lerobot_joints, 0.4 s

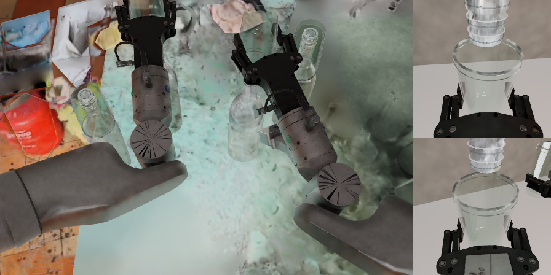R joints 50 41 -71 -96 -126 14 32, 608 -68 369, 92 36 17, -36 93 0, 57. L joints -71 21 95 -75 114 20 -64, 688 114 372, 98 11 17, -11 99 0, 57. Camera 145 0 862, 50 2 -86, 2 -100 -1
{"right_j1.pos": 49.8, "right_j2.pos": 40.8, "right_j3.pos": -71.3, "right_j4.pos": -96.4, "right_j5.pos": -125.7, "right_j6.pos": 14.0, "right_j7.pos": 32.0, "right_grip.pos": 81, "left_j1.pos": -70.9, "left_j2.pos": 21.1, "left_j3.pos": 94.9, "left_j4.pos": -75.1, "left_j5.pos": 114.1, "left_j6.pos": 20.3, "left_j7.pos": -64.2, "left_grip.pos": 81}

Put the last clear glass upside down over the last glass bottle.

{"right_j1.pos": 47.5, "right_j2.pos": 38.0, "right_j3.pos": -72.8, "right_j4.pos": -90.4, "right_j5.pos": -128.1, "right_j6.pos": 18.9, "right_j7.pos": 30.6, "right_grip.pos": 24, "left_j1.pos": -67.7, "left_j2.pos": 19.3, "left_j3.pos": 95.8, "left_j4.pos": -71.7, "left_j5.pos": 116.3, "left_j6.pos": 23.7, "left_j7.pos": -64.1, "left_grip.pos": 22}
